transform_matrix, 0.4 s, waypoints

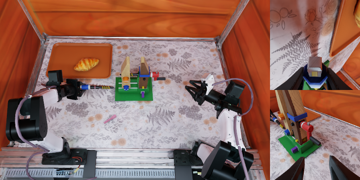R 288 -264 212, 64 73 -24, 75 -66 -2, 35. L 352 259 59, 55 -46 -69, 78 -2 63, 27. Camera -146 5 957, 48 -2 -88, 0 -100 3
right matrix: 0.174 0.747 0.642 0.288 0.167 -0.665 0.728 -0.264 0.970 -0.019 -0.241 0.212; gripper: 0.035
left matrix: 0.308 0.776 0.551 0.352 0.886 -0.022 -0.464 0.259 -0.348 0.630 -0.694 0.059; gripper: 0.027

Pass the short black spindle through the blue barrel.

right matrix: 0.180 0.748 0.639 0.288 0.166 -0.664 0.729 -0.264 0.970 -0.025 -0.243 0.211; gripper: 0.036
left matrix: 0.328 0.708 0.626 0.363 0.883 0.005 -0.469 0.243 -0.335 0.706 -0.623 0.079; gripper: 0.000
